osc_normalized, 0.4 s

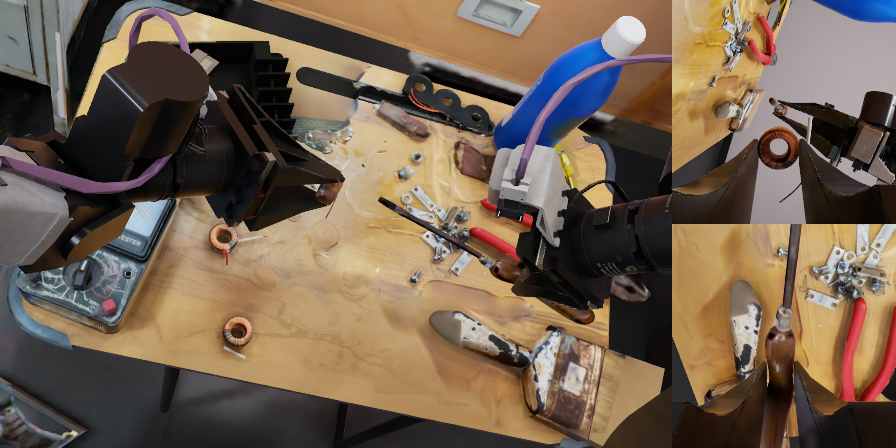R 267 -285 100, 5 48 -88, 99 -16 -3, 19. L 294 -72 128, 50 -78 -38, 40 -18 90, 29. Camera -1 2 698, 41 -15 -90, 17 -96 24

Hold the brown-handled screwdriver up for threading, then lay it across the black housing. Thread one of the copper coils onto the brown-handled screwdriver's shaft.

[0.001, 0.003, -0.001, 0.002, 0.004, 0.005, 1.00, 0.000, 0.000, 0.000, 0.000, 0.000, 0.000, 0.66]
